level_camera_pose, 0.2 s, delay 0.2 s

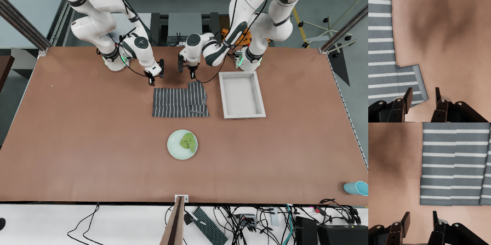R -224 960 633, -2 100 -1, 3 -1 -100, 41. L 54 964 698, 2 99 13, 1 -13 99, 40. Camera 1055, -1 95 33, 100 1 0
R444740408498600499503499400041 L514741425502599513501487599040

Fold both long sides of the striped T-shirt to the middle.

R445742413500600499501499400040 L517742428500600502499498600039
